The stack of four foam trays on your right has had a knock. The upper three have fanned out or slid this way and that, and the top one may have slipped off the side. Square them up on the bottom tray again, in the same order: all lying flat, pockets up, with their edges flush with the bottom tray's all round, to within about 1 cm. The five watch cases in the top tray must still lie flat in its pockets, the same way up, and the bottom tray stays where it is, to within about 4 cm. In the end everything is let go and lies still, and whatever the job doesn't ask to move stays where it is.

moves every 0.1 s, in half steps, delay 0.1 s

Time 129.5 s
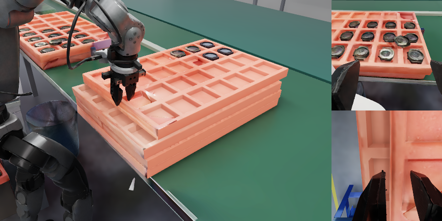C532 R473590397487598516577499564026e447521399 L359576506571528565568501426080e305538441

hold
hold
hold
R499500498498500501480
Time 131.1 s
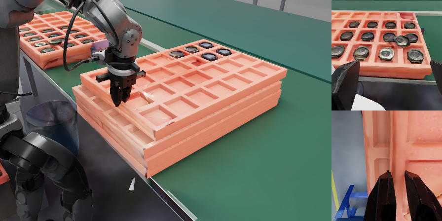C532 R471591395487598517577500564014e447521399 L359576506571528565568501426080e305538441

R494498485
R494498485
R494500487
R495500489
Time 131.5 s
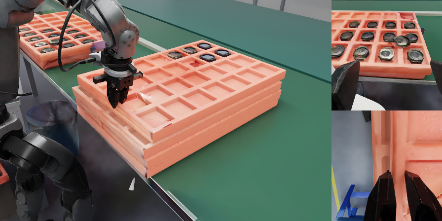C532 R470591393487598516577500564014e447521399 L359576506571528565568501426080e305538441

R495500489
R497500493
R497500493
R496500491
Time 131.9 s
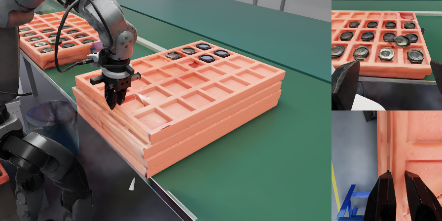C532 R469591392487598516577500564014e447522399 L359576506571528565568501426080e305538441

R495500489
R495500489
R495500489
R495500489
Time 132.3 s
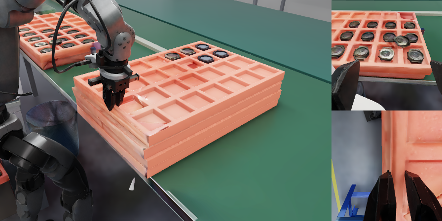C532 R468591390487598516577500564014e447522399 L359576506571528565568501426080e305538441

R495500489
R496498491
R499500492
R500500496
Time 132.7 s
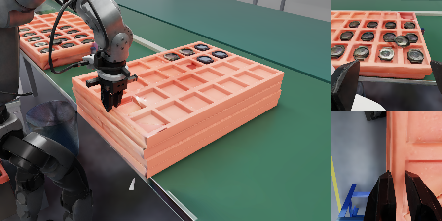C532 R467591389487598517577500564014e447522399 L359576506571528565568501426080e305538441

hold
hold
hold
R501500497500500500540
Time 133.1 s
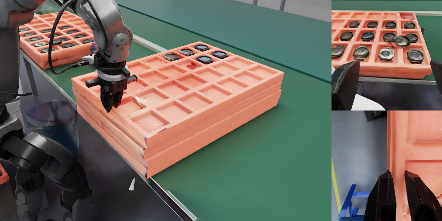C532 R467591389487598517577500564014e447522399 L359576506571528565568501426080e305538441

R501502497499500498540
R499496498500500500540
R497492497498500501537
R495480498499500503524
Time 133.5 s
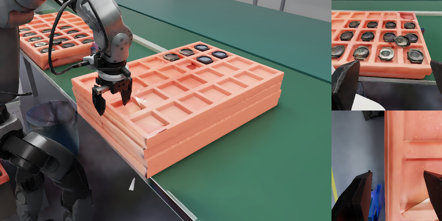C532 R468590389488598517577498564063e447522399 L359576506571528565568501426080e305538441

R497470499500502500510
R496468502
R496466500
R494468501
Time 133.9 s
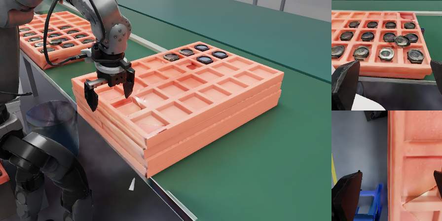C532 R467585389487598517577499564079e446520399 L359576506571528565568501426080e305538441

R491466499
R489470500
R492482501
R494494501
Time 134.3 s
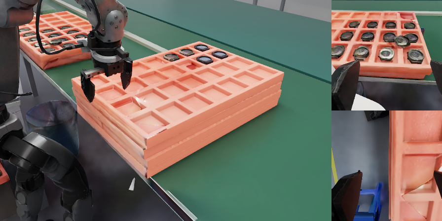C532 R466580389488598517577499564079e445517400 L359576506571528565568501426080e305538441

hold
hold
hold
hold
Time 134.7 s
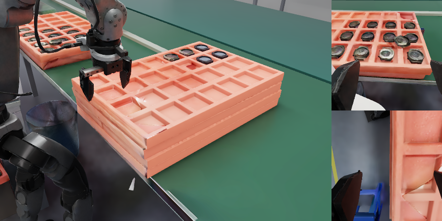C532 R466580389488598517577499564079e445517400 L359576506571528565568501426080e305538441

hold
hold
hold
hold
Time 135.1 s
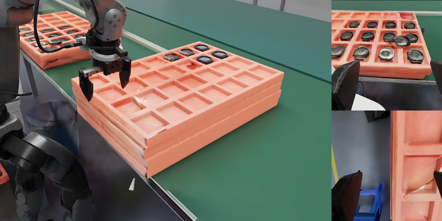C532 R466580389487598517577499564079e445517400 L359576506571528565568501426080e305538441

hold
hold
hold
hold
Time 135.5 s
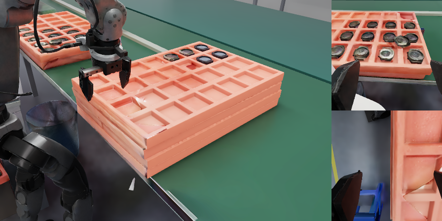C532 R466580389487598517577499564079e445517400 L359576506571528565568501426080e305538441

done
